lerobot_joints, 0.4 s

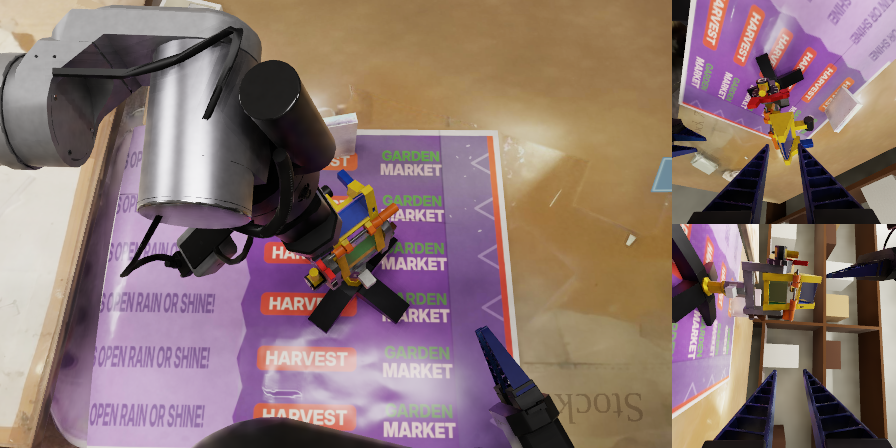R joints -27 -71 98 -110 110 71 -38, 289 -156 193, 75 66 6, -12 5 99, 32. L joints -102 64 -70 -116 97 77 -124, 358 64 300, 15 -13 -98, 71 70 2, 35. Camera 153 -4 862, 34 7 -94, 21 -98 0
{"right_j1.pos": -27.3, "right_j2.pos": -71.2, "right_j3.pos": 97.7, "right_j4.pos": -110.5, "right_j5.pos": 110.4, "right_j6.pos": 71.1, "right_j7.pos": -38.0, "right_grip.pos": 31, "left_j1.pos": -101.9, "left_j2.pos": 63.7, "left_j3.pos": -70.3, "left_j4.pos": -116.3, "left_j5.pos": 97.4, "left_j6.pos": 77.4, "left_j7.pos": -124.4, "left_grip.pos": 34}

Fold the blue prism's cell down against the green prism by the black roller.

{"right_j1.pos": -27.3, "right_j2.pos": -71.2, "right_j3.pos": 97.7, "right_j4.pos": -110.5, "right_j5.pos": 110.4, "right_j6.pos": 71.1, "right_j7.pos": -38.0, "right_grip.pos": 32, "left_j1.pos": -96.5, "left_j2.pos": 65.8, "left_j3.pos": -68.2, "left_j4.pos": -110.2, "left_j5.pos": 101.4, "left_j6.pos": 74.7, "left_j7.pos": -98.4, "left_grip.pos": 35}
